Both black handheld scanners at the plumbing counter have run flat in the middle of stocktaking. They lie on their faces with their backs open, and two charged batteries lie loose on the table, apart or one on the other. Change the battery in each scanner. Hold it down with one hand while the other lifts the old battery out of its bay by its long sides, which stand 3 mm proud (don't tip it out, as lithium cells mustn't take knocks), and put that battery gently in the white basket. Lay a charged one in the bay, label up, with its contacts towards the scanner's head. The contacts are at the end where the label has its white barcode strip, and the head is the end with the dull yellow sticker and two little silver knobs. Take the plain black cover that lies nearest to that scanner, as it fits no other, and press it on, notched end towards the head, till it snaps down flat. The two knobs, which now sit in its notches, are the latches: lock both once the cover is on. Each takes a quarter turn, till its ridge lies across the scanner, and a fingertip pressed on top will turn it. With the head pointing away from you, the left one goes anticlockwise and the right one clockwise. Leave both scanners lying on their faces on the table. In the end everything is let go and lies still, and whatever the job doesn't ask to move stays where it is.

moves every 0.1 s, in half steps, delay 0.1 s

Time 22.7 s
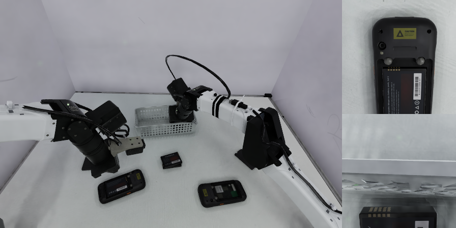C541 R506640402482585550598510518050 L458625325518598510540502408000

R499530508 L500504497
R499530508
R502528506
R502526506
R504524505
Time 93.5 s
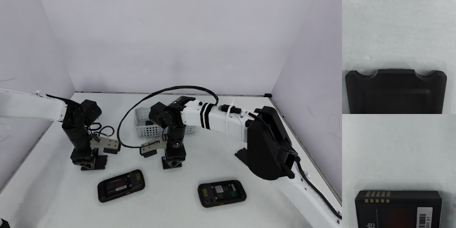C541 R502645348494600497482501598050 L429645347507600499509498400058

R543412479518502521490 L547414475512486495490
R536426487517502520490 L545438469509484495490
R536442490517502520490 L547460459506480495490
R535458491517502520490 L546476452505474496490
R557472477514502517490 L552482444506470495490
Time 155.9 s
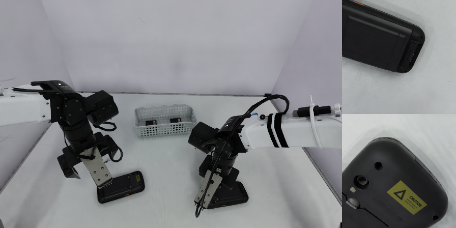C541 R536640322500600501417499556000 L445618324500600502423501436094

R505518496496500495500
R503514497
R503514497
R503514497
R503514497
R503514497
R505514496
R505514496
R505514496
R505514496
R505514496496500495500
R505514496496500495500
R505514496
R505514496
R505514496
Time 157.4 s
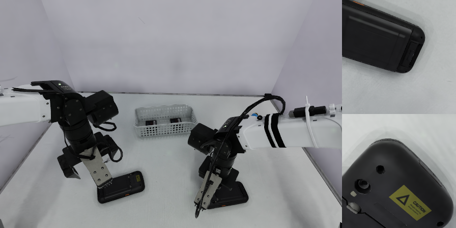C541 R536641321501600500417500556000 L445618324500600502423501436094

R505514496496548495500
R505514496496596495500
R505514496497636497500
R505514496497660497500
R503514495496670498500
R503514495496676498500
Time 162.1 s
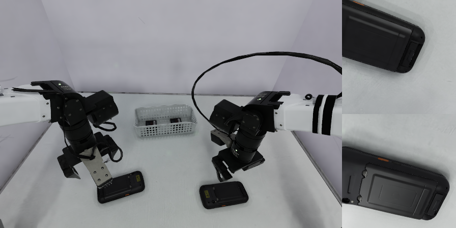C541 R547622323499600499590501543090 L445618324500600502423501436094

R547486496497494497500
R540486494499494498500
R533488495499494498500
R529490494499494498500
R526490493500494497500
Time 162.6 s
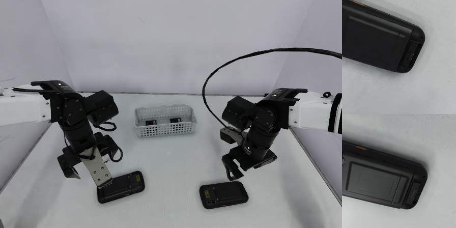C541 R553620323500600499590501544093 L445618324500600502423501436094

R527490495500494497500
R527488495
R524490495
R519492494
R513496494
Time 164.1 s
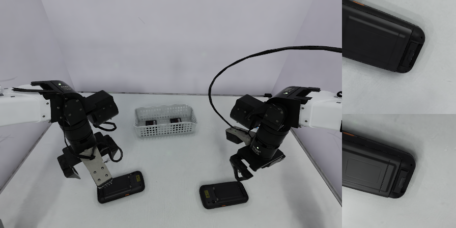C541 R558619322501600498589500547093 L445618324500600502423501436094

hold
hold
hold
hold
hold
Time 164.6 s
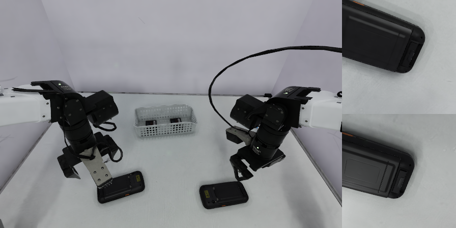C541 R558619322501600499589500547093 L445618324500600502423501436094

hold
hold
hold
hold
hold
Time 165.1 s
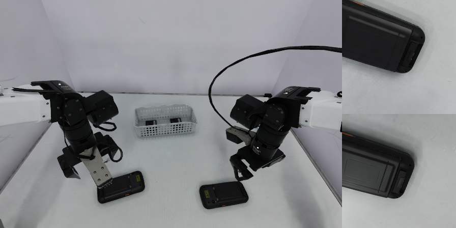C541 R558619322501600499589500547093 L445618324500600502423501436094

done
